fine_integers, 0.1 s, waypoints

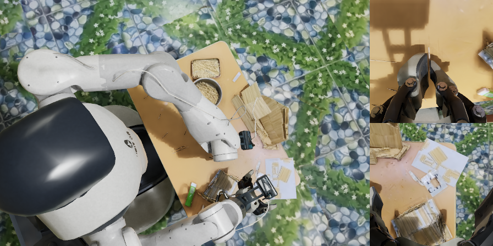R 453 -254 169, 79 10 -60, 13 -99 0, 126. L 372 -77 27, 0 0 -100, -22 -97 0, 0. Camera 227 -128 1431, 5 14 -99, 92 -38 0
45311,-25391,16862,-27539,-1764,-13792,12620,37237,-7693,2692,31213,-3550,-29,33

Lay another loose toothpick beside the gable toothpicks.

45311,-25391,16862,-27539,-1764,-13792,12620,37418,-7664,2839,31216,-3522,-29,0
